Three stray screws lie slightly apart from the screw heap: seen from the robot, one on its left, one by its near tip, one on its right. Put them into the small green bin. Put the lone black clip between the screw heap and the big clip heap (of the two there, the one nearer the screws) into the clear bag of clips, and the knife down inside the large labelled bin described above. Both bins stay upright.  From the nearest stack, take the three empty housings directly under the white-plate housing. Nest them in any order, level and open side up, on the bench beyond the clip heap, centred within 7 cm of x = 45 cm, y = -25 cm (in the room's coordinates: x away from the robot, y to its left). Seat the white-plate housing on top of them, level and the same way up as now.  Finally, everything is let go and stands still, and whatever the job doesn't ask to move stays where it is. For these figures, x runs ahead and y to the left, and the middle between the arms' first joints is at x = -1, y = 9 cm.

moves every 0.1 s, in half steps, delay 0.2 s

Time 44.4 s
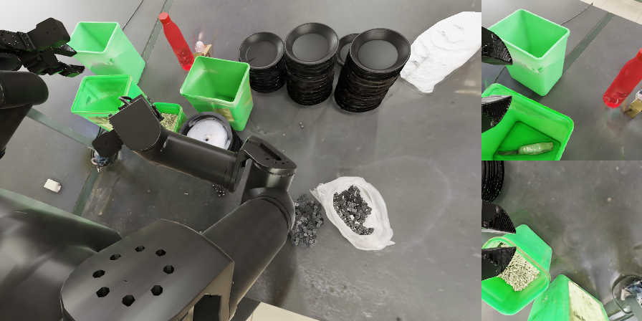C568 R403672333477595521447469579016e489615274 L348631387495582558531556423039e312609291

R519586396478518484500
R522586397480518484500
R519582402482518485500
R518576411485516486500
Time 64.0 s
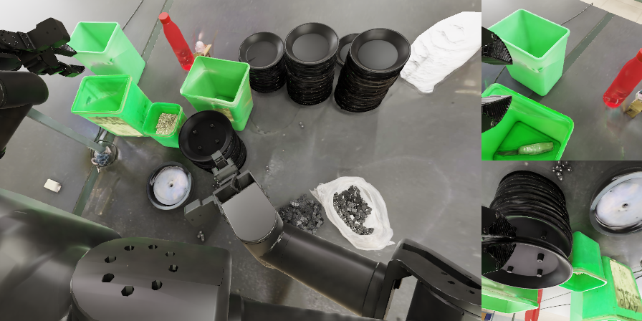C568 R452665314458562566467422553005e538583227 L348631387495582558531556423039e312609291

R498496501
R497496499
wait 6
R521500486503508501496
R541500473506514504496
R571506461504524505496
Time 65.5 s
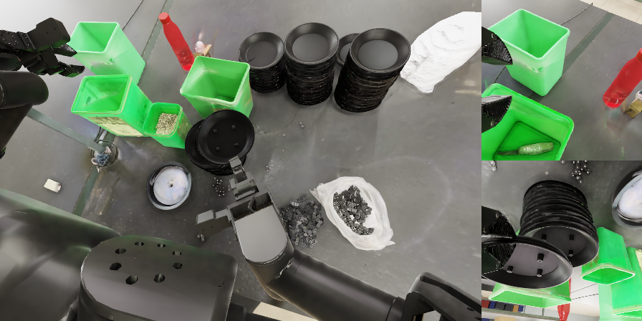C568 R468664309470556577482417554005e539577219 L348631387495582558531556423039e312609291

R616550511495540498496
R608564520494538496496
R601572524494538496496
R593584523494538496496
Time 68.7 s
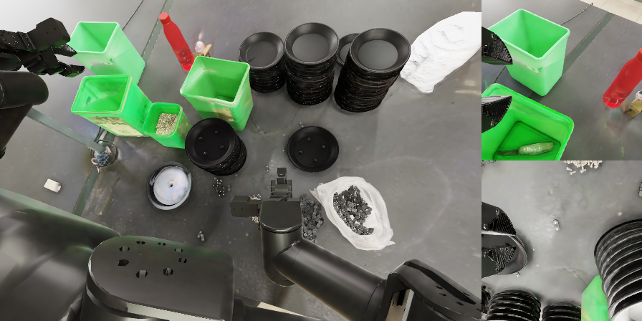C568 R495689308499573568498432573012e537584222 L348631387495582558531556423039e312609291

R384444500508454504500
R387450503508456504500e499504496
R396456506510460503500e496512501
R419470511510470503500
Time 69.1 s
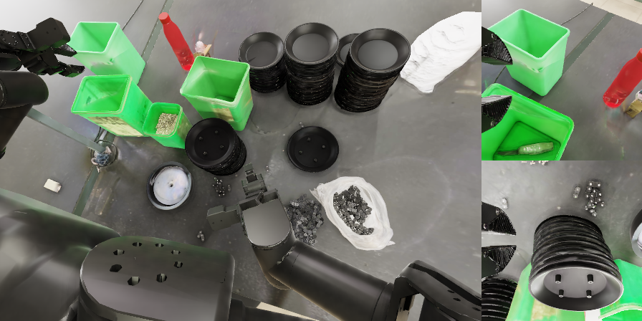C568 R470678308474570567477428566012e538582222 L348631387495582558531556423039e312609291

R437482509507478502500
R471490508504490499500
R490496501
hold
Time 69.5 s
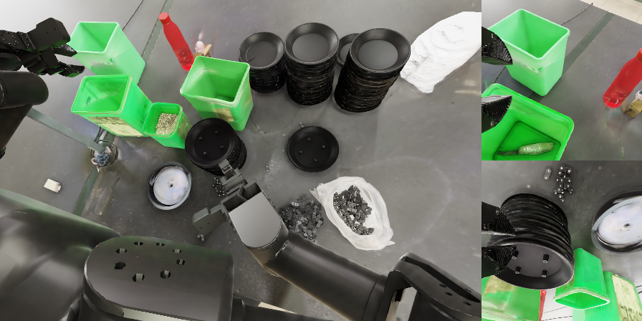C568 R455673309460566564466425556012e537584223 L348631387495582558531556423039e312609291

hold
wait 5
R499512515
R495522529
R495526534
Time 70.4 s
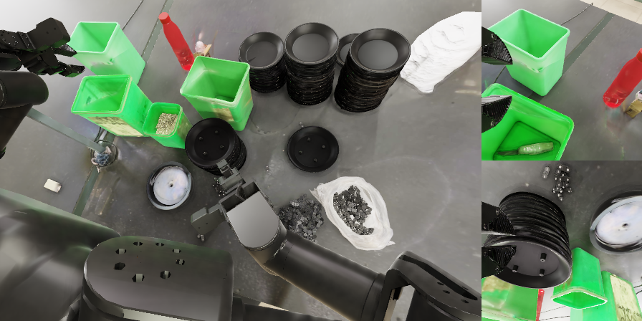C568 R454673310460566564465425556012e537585224 L348631387495582558531556423039e312609291

R491524529
R494514515500500500488
R500506506500500500488
R503502503500500500493
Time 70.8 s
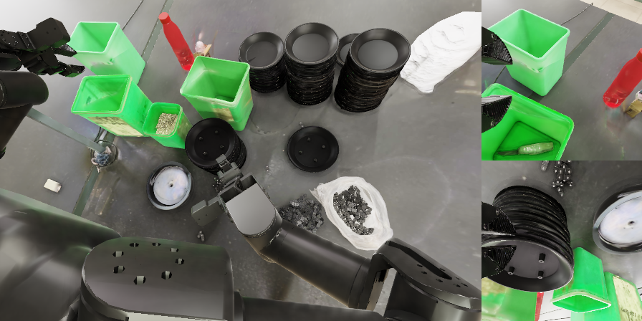C568 R453677315460566564465425556010e535590228 L348631387495582558531556423039e312609291

R503502501
R503480501503500501500
R503458501505500502500
R503448503506500504496
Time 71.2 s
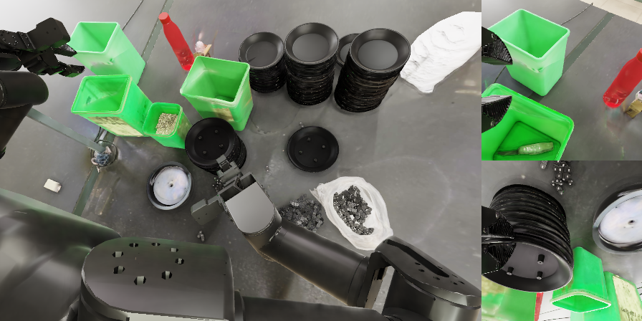C568 R452677315459565564466424556005e535590228 L348631387495582558531556423039e312609291

R503450503506500504496
R503470503
R501488502
hold
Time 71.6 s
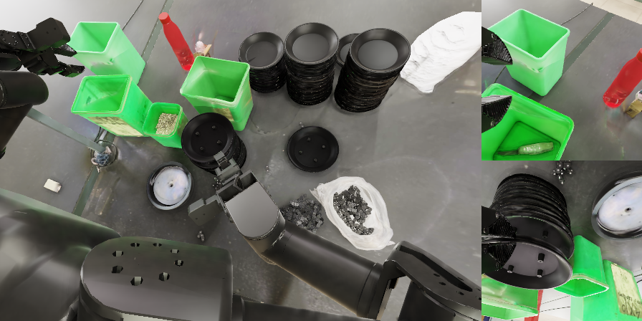C568 R452669315458562566467422553005e537586226 L348631387495582558531556423039e312609291

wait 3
R520500485504508501496
R538500468510514503496
R561510451508524504496
R576510450506530504496
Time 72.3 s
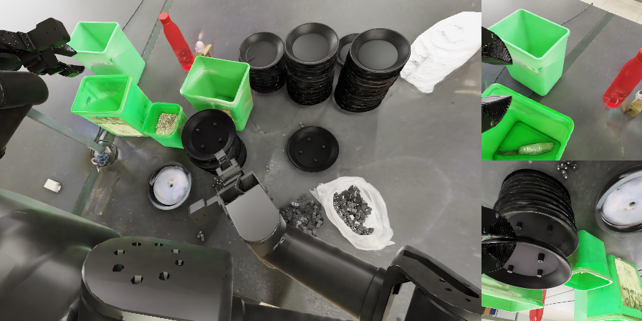C568 R455667315460559570470419551005e537584224 L348631387495582558531556423039e312609291

R587516464503534503496
R591518477501536502496
R602528496498538501496
R611538510496540499496
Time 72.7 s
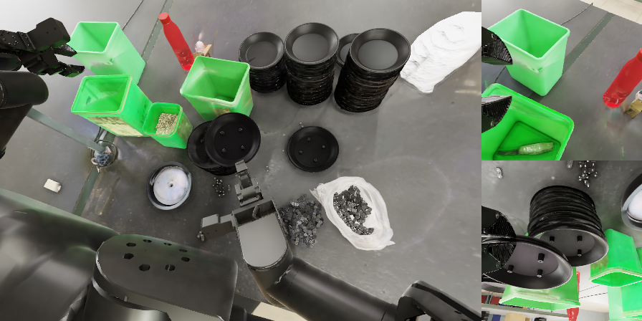C568 R471668308475554580484416552005e538580217 L348631387495582558531556423039e312609291

R615550520494542496496
R608558524494540496496
R601570522493540498496
R601576522493542498496e475560509
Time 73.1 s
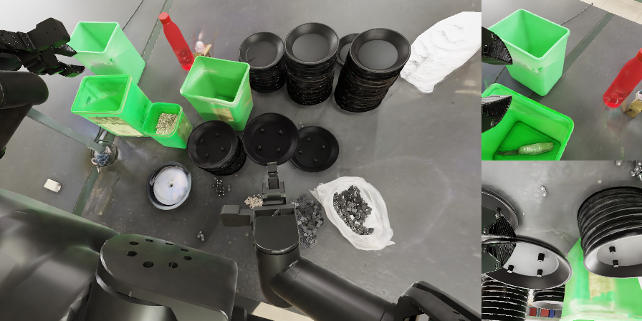C568 R493677309499558582500418558005e537582217 L348631387495582558531556423039e312609291

R586578521493538498496e468566507
R575580514495536498496
R549572506497524499496
R527566503497512499496
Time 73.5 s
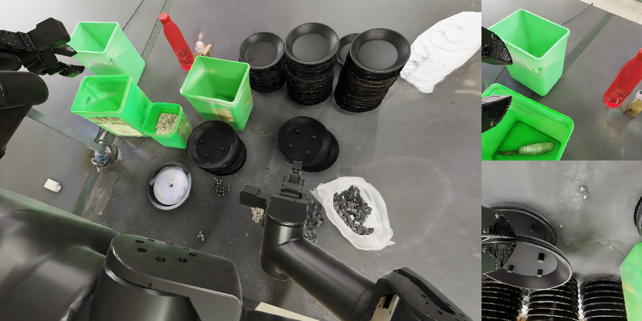C568 R512692314522562576516421559005e533592220 L348631387495582558531556423039e312609291

R513554500
R504544499
R501524497500502500514
R499510498500500500508
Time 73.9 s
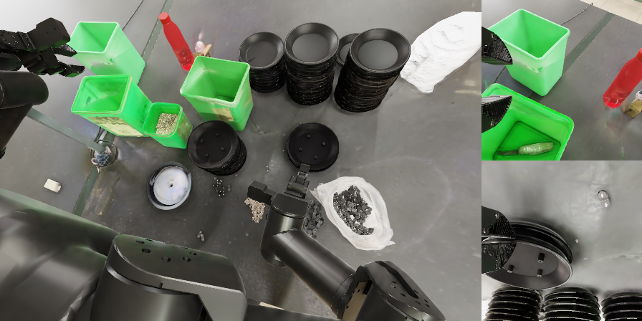C568 R517704315528562573521422559005e528600222 L348631387495582558531556423039e312609291

R499504498500500500506
R501504497
R501502497
R501504497
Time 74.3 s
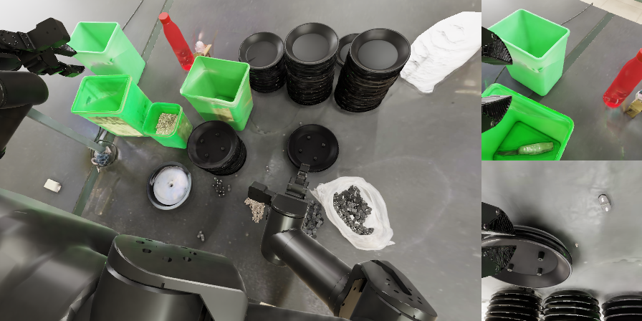C568 R517705315528562573521422559012e527601222 L348631387495582558531556423039e312609291

R501504497
R501502496
R499502496
R499502498
R501502497
R501502497
R501502497
R501502497
R501502497
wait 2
R493486481
R486470465
R474466462494488502500
R468468469491476503500
R452466483491468503500
R434464493491464505500
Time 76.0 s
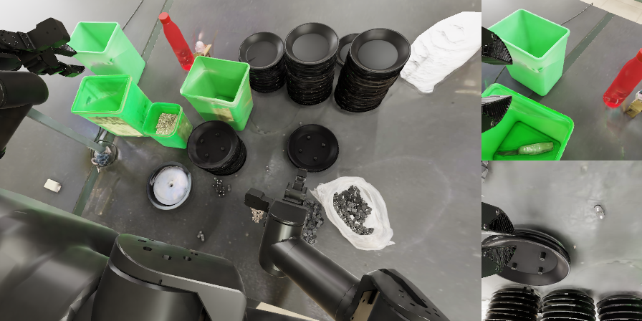C568 R514700309524564573518423562012e530596220 L348631387495582558531556423039e312609291

R408458502494460506500
R394452507496458506500
R384450508498456507500
R388448507499454504500
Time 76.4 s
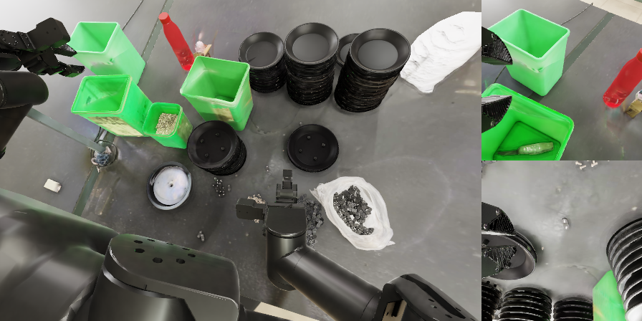C568 R499693308503569572502427569012e535587219 L348631387495582558531556423039e312609291

R389450504501454504500
R388450507503456503500
R397458508506460500500e497510503
R402464511508462499500e493518505
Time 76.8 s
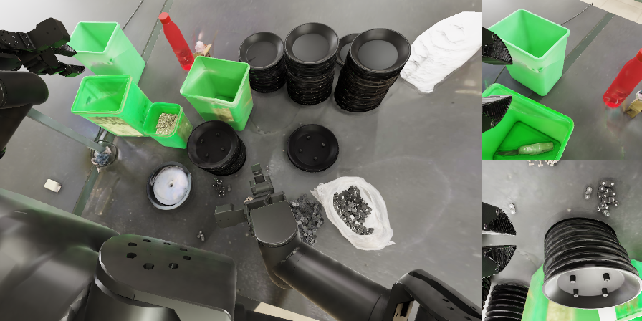C568 R475683309477569569482428567012e537584220 L348631387495582558531556423039e312609291

R422478506505472502500
R443486507504480501500
R473492507504490499500
R491498503
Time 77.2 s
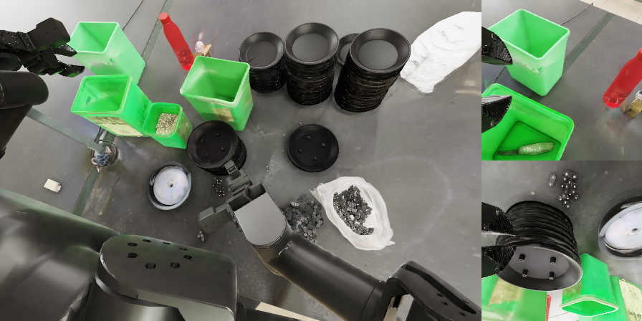C568 R458677310461566564467425557012e536586221 L348631387495582558531556423039e312609291

hold
hold
R493514509
R487526517
R484526520
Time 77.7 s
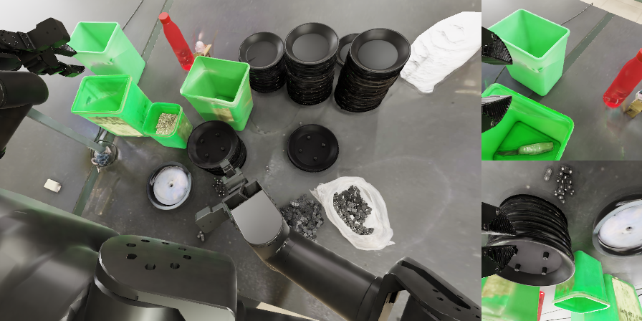C568 R456676311460566564465425556012e535588222 L348631387495582558531556423039e312609291

R486522520
R491512511500500500488
R498504505500500500488
R498500501500500500493
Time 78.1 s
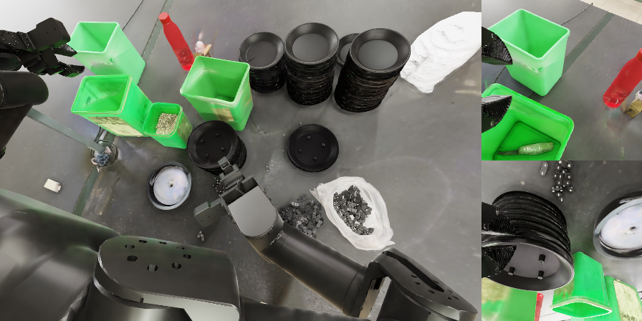C568 R453681314460566564465424556010e533593225 L348631387495582558531556423039e312609291

hold
R500480500503500501500
R500458500503500503500
R501448502506500504496
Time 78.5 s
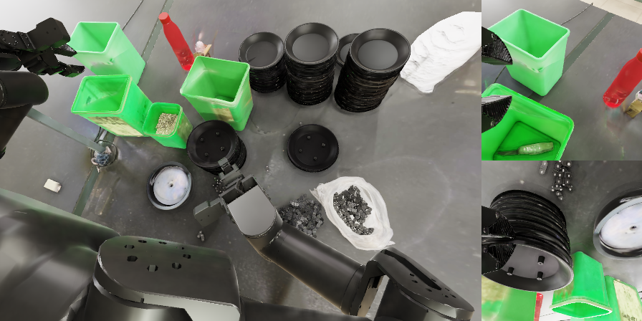C568 R453681314460565564465424555005e533593225 L348631387495582558531556423039e312609291

R499448504508500504496
R501470504
R499488503
R501496502
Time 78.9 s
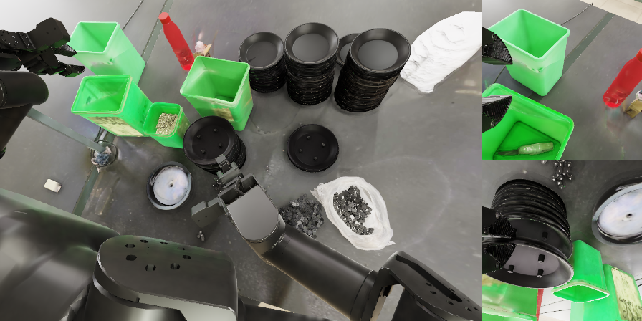C568 R453672314458562566467422553005e535589223 L348631387495582558531556423039e312609291

R501496502
R501496502
R499496503
R499496503
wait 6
R518500485498506501496
R536500470496514501496
R564504459494524500496
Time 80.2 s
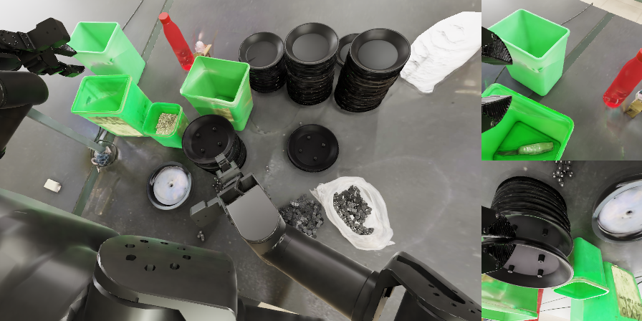C568 R453671315459562567468421553005e535588222 L348631387495582558531556423039e312609291

R578504456492530501496
R593508468494534500496
R599508480496538499496
R609516496497542497496
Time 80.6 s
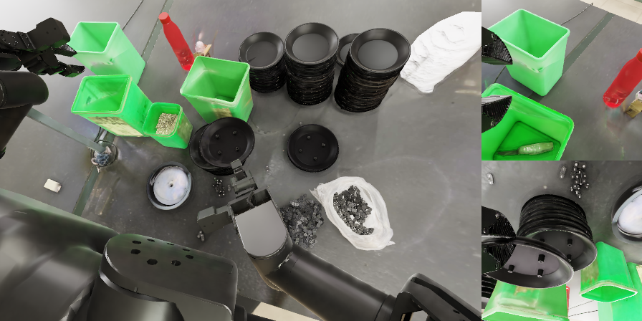C568 R467671309471564572479423560005e537581217 L348631387495582558531556423039e312609291

R611524504497542497496
R612536512498542494496
R612546518499542492496
R600560520502542495496
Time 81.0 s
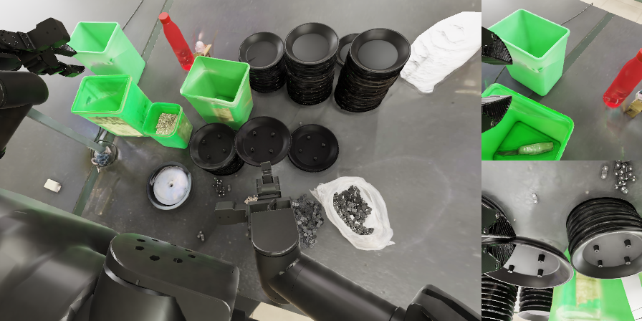C568 R490675308495565575497424565005e537579216 L348631387495582558531556423039e312609291

R596570522504542494496e467572503
R580572517502536495496e461576499
R565570509503532497496
R540566505504520499496
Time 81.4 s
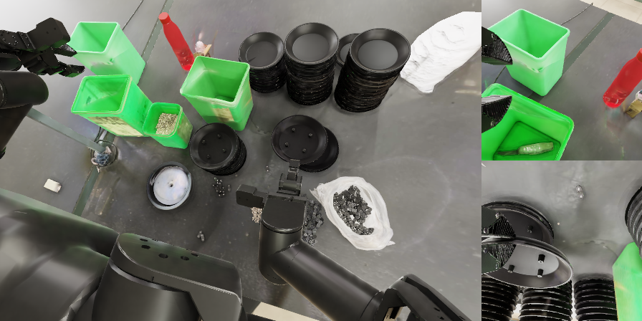C568 R510686313519564575513423562005e533590217 L348631387495582558531556423039e312609291

R522564501502510499496
R508554497
R503542497
R499524496498500501514
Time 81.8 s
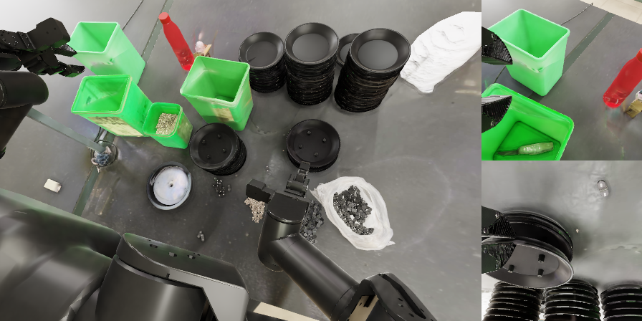C568 R517698315529562573520421559005e527600218 L348631387495582558531556423039e312609291

R499510498499500498508
R499504498500500500506
R499504496
R501504496
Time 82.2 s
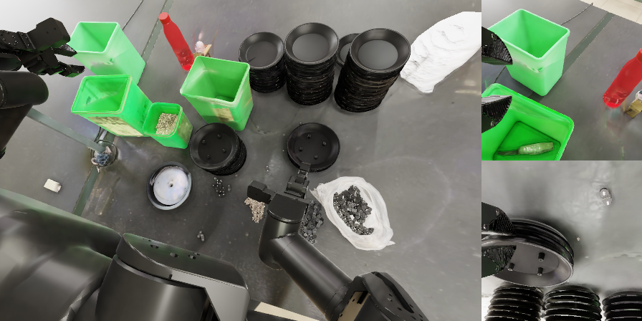C568 R517702315530562573520421559012e526602219 L348631387495582558531556423039e312609291

R503504497
R501504496
R502504495
R502504495
R502504495
R501504496
R501504496
R501502497
R501502497
R501502497
R501504497
R501504497
R501502497
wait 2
